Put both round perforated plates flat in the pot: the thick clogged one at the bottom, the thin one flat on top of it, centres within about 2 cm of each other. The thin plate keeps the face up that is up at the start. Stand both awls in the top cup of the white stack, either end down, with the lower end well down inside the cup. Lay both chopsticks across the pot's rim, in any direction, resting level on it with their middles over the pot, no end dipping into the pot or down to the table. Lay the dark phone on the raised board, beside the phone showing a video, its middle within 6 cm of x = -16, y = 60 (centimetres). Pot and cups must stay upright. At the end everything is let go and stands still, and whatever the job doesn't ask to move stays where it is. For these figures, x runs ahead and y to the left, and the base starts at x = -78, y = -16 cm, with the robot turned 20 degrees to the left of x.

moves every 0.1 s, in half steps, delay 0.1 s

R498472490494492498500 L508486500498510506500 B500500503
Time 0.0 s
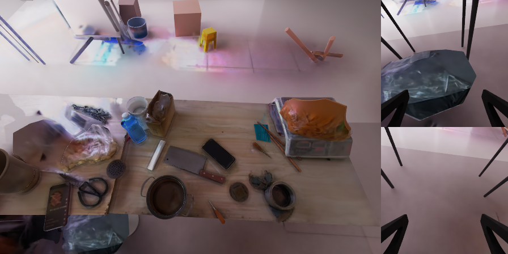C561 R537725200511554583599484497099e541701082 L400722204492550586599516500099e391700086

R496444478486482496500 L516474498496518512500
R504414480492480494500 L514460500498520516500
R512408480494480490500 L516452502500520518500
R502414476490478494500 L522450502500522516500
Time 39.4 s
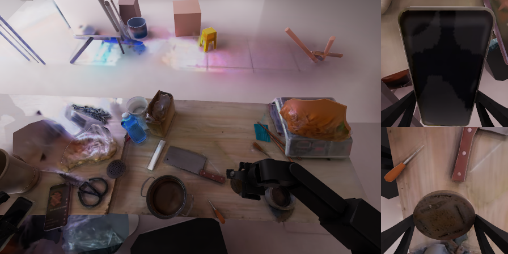C561 R549662274476597496513507599078e620608229 L339666240501600497594498465077e348598167

R420478483504502501490
R421476487504508499490
R419476487506504499490
R417478484506504499490
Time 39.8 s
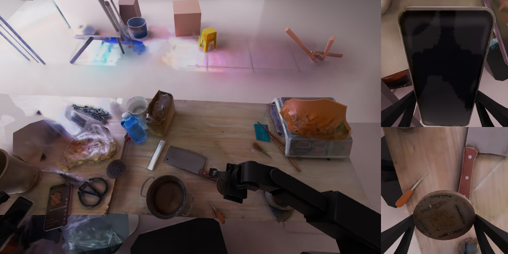C561 R535661272478598497523508597078e616611238 L339666240501600497594498465077e348598167

R423478486504508499490e459494568
R427480487506504499490e455484567
R455486489505498497490
R464492489504498499490
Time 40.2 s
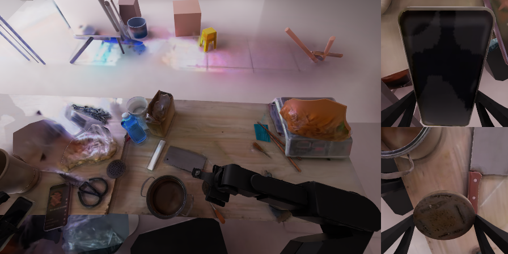C561 R522659270480598499531507595078e609612250 L339666240501600497594498465077e348598167

R466488496504504499490
R461486493504500499490e466466539
R465486494506500499490e469456534
R479486495
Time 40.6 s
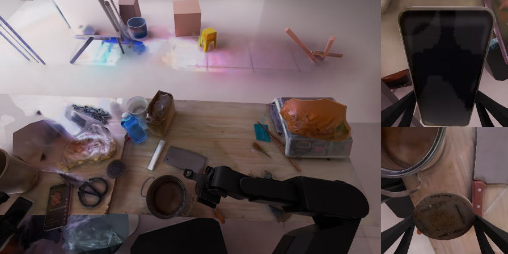C561 R516659270481598501535506593078e603611257 L339666240501600497594498465077e348598167

R480490489500498500490
R480490491
R479488495502500500490e477458519
R479488495e475450519
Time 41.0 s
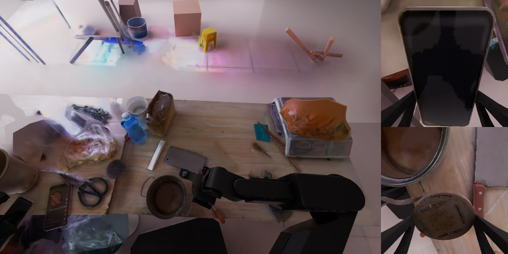C561 R512659270481598501538506592078e600607261 L339666240501600497594498465077e348598167

R486486497505496497490
R489492493
R493492494
R495490495
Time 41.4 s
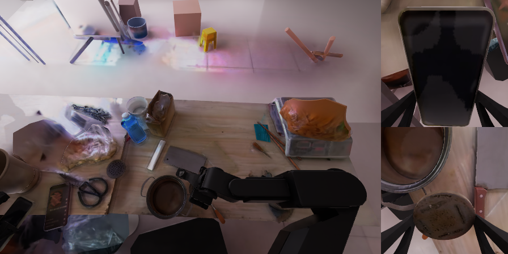C561 R511658270482598502539505592078e597603263 L339666240501600497594498465077e348598167

R495490495
R495490495
R497492497
R499496498
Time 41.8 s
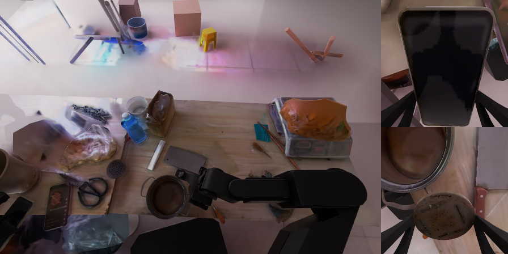C561 R510658269482598502538505593078e596602263 L339666240501600497594498465077e348598167

hold
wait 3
R472502495499508496490 L498522510500502502490
R445506491498518491490 L495542519501504502490
R420506481498512489490 L493550521499504504490
